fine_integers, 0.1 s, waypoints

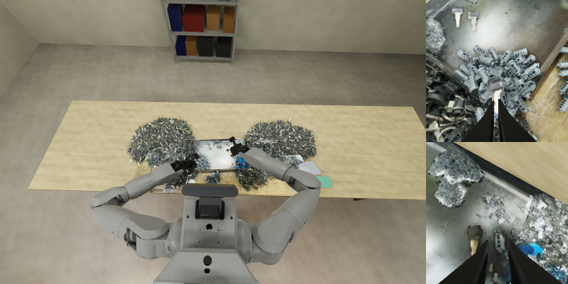R 622 -145 33, 46 30 -84, 56 -83 1, 24. L 469 140 72, 39 -43 -82, -74 -67 0, 5. Camera 43 -13 1327, 44 2 -90, 4 -100 0
62196,-14455,3303,-27397,-8450,-8174,2357,46918,13991,7188,25398,-11281,8073,515

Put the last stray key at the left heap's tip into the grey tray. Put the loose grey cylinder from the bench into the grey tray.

62224,-14497,3289,-27449,-8351,-8147,2349,51230,10524,7482,24979,-11518,8383,0
